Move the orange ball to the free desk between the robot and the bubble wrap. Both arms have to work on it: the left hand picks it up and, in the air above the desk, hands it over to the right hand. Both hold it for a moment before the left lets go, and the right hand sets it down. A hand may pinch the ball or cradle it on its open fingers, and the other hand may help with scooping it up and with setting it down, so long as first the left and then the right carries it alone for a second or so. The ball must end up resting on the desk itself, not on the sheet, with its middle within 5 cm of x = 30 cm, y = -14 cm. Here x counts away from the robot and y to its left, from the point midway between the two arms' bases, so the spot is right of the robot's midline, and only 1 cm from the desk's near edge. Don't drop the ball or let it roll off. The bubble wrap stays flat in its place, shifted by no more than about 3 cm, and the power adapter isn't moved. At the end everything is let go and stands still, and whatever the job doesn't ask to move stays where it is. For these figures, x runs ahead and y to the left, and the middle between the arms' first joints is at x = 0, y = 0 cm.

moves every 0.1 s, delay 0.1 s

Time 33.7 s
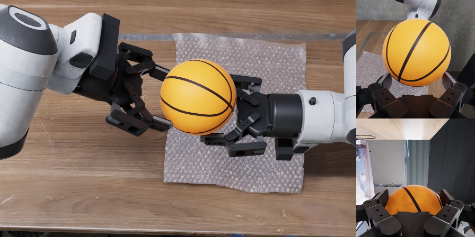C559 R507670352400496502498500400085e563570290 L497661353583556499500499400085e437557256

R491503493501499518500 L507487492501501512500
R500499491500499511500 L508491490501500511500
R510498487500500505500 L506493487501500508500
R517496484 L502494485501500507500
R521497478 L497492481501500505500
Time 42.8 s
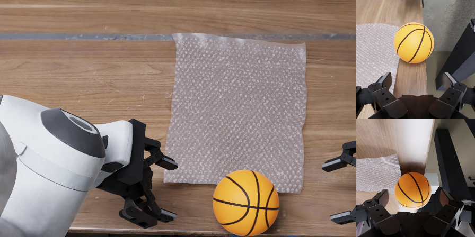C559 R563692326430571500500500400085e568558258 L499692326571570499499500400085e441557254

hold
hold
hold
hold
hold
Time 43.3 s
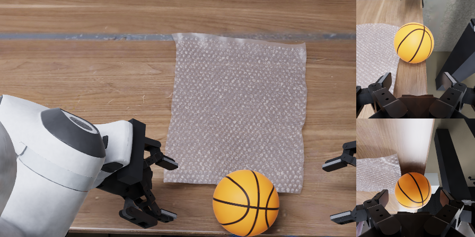C559 R564692326430571500500500400085e568558258 L499692326571570499499500400085e441557254

hold
hold
hold
hold
hold
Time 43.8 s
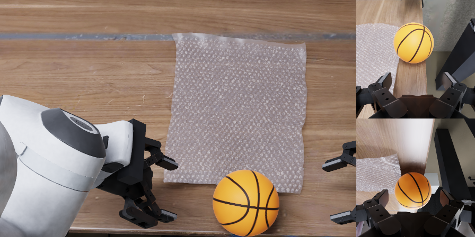C559 R564692326430571500500500400085e568558258 L499692326571570499499500400085e441557254

done
